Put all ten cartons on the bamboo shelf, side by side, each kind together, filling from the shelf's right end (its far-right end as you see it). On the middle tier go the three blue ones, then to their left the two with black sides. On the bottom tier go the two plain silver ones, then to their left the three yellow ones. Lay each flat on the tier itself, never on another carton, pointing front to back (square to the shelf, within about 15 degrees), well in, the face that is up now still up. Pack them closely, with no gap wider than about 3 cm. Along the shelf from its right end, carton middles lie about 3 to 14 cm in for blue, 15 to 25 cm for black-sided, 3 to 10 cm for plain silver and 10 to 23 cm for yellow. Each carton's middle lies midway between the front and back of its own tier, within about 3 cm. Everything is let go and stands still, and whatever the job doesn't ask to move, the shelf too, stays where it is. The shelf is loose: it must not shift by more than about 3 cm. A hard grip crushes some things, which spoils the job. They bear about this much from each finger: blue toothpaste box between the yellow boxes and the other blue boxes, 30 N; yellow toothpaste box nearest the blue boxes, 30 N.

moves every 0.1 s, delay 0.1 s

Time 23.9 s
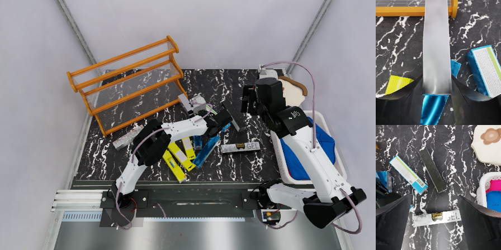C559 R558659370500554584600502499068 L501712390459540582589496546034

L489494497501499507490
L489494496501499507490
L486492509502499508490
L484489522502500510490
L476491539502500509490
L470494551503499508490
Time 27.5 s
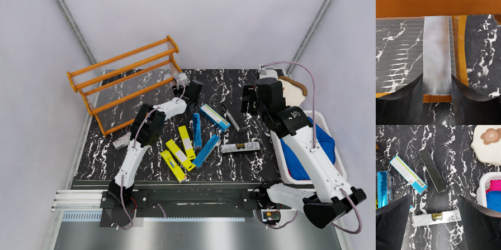C559 R558659370500554584600502499068 L479722435456537582588500547039

L504505497
L504505497
L503505497
L502505497
L499495495497500502500
L496485494496499503500
L497475491496499503500
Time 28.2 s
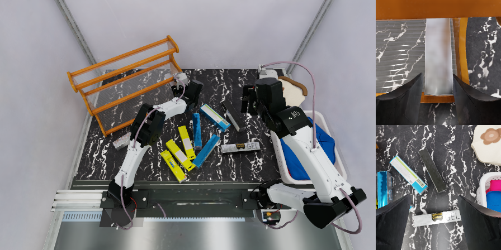C559 R558659370500554584600502499068 L479722435456537582588500547041

L497466489498498502500
L501463479499498502500
L503459470501498502500
L504457468502506500500
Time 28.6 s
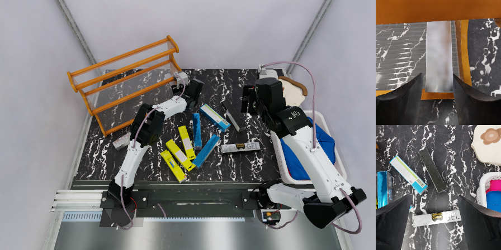C559 R558659370500554584600502499068 L479720433456540581589503546041

L502459468503513498500
L483468468502520497500
L470472473502525496500
L459477469502530497506
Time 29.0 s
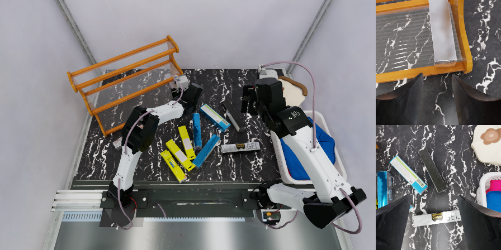C559 R558659370500554584600502499068 L479716421468543585594504534041

L455477468502533497506
L458478462502537498516
L462480456501539499513
L464485451499540499517
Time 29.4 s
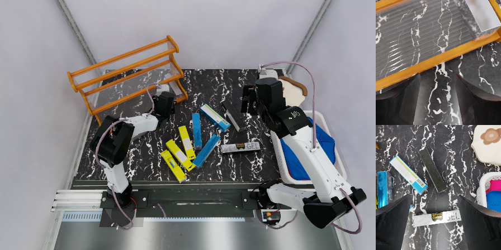C559 R558659370500554584600502499068 L461716408493549587600502507054

L464492446497541500509
L466497443496541500506
L468502438495542501500
L471505434494542500500
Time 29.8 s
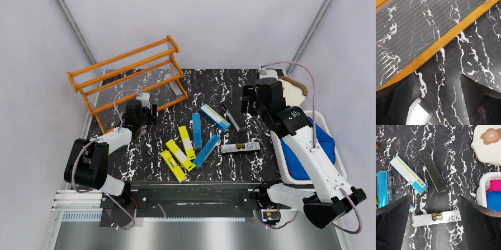C559 R558659370500554584600502499068 L445713393520551584597499477066

L473506431494542499500
L474499435495540499500
L477493439497538498500
L482489445498535497500
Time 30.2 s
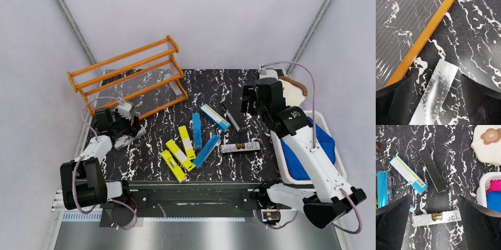C559 R558659370500554584600502499068 L429713378542555572587498451066

L485485451499531496500
L489490455498528495500
L491495455497525494500
L493498462498520494500
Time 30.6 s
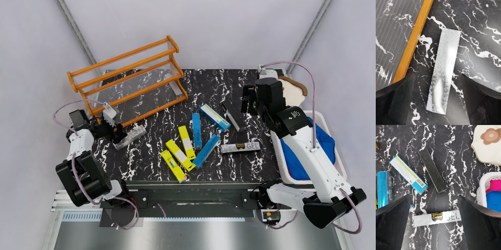C559 R558659370500554584600502499068 L417709369556556561574500432066

L494498468499516495500
L501502475499511494500
L506506481498507493500
L506507488498505496500
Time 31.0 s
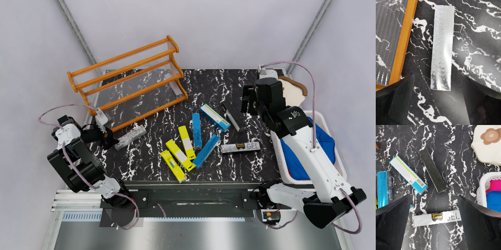C559 R558659370500554584600502499068 L410712362562558553565500424066

L504506494499504499500
L504503494
L505501494
L506500493498501498500
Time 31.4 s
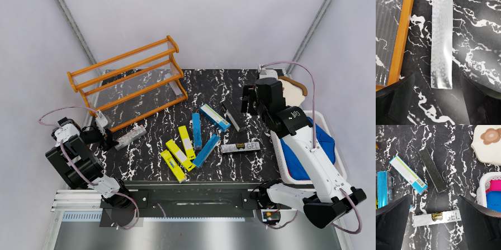C559 R558659370500554584600502499068 L409714362563558551562502422066

L506500492497500497500
L506500492497500497500
L507500491496500497500
L507500491496500497500
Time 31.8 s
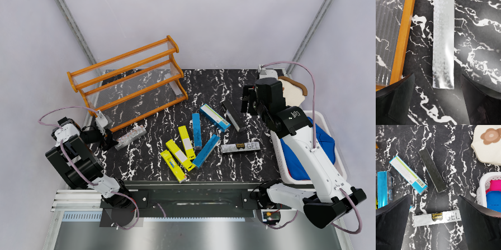C559 R558659370500554584600502499068 L409714363563558552562503422066

L507500491496500497500
L508500490496500497500
L508500490496500496500
L508500490496500496500
L508500490496500496500
L508500490496500496500
L511511488495502496500
L515522486494504495500
L515534486494504495500
L513540489495503496500
L509535492497502497500
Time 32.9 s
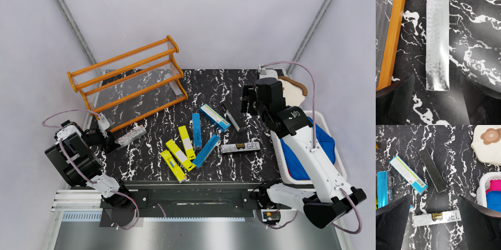C559 R558659370500554584600502499068 L411720361565558549561499421066

L507529494498502498500
L506521494498502498500
L507517493497501498500
L508510492497501498500
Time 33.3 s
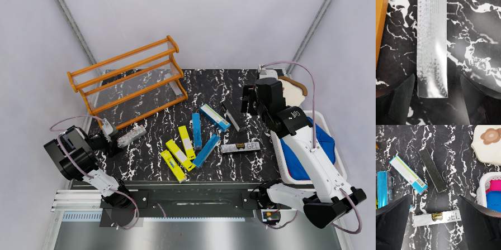C559 R558659370500554584600502499068 L412729360567557548560497420066

L508506493497501498500
L503502497498500499491
L499500500499500500491
L500500499498500499482
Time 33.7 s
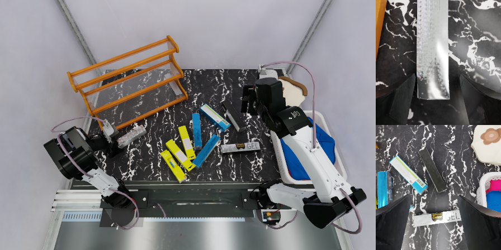C559 R558659370500554584600502499068 L411730360566558548560498420062

L502500498498500499482
L503485500499499497482
L502470502501498497482
L507464504500495496482
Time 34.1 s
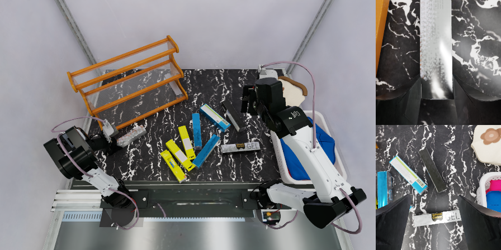C559 R558659370500554584600502499068 L411730361565558549560500420041

L512459506501492496491
L519465508501487496491
L523474511501484496491
L530482513500480495490
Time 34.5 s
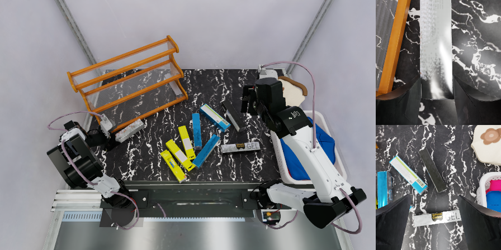C559 R558659370500554584600502499068 L411721363560558555566504425041

L529485517501476496490
L529483523503471497490
L527480527505467497490
L529476530507463495490
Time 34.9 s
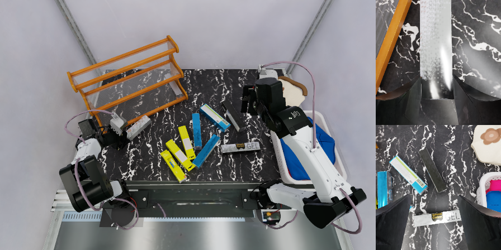C559 R558659370500554584600502499068 L423719365550559563577502437041

L531473532509459494490
L534469534510456492490
L535465535511454491490
L534464535511453490490
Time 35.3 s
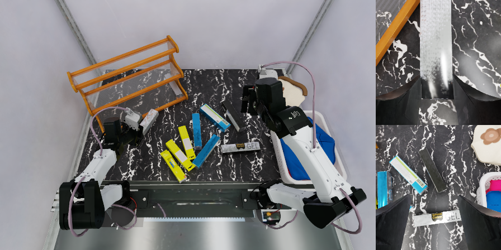C559 R558659370500554584600502499068 L439717369533558574590503457041

L534464533511451490490
L536467531510450492490
L538469528510449494490
L538474522509450497490
